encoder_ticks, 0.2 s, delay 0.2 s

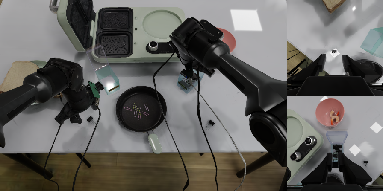R joints 28 116 -98 -25 68 85, 425 -145 116, 31 -26 -91, -73 -68 -5, 13. L joints -22 100 -61 -2 55 -67, 290 184 56, -1 1 -100, 75 -66 -1, 44. Camera 17 10 680, 47 0 -88, -1 -100 0
2365,3371,934,1769,2818,3011,13,1794,3189,1352,2022,2674,1291,44

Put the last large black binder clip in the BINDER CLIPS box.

2375,3410,951,1701,2812,3063,0,1794,3189,1352,2022,2674,1291,45
